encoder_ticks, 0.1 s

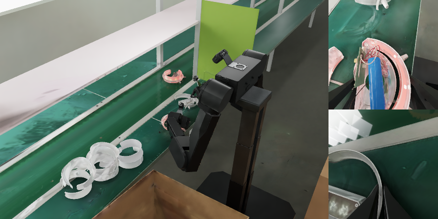R joints -1 17 -12 -92 -35 7 56, 433 -324 18, 69 20 -70, -1 -96 -29, 9. L joints 10 -14 -32 98 24 -39 -57, 324 -18 21, 20 -65 -73, -96 -29 0, 80. Camera -551 1337 1223, 49 -66 -56, -81 -59 0
2038,2247,1911,999,1650,2131,2686,9,2158,1888,1680,3159,2320,1601,1396,80

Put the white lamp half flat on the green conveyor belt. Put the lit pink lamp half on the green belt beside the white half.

2027,2239,1917,1000,1659,2126,2687,0,2158,1888,1680,3159,2319,1601,1396,39
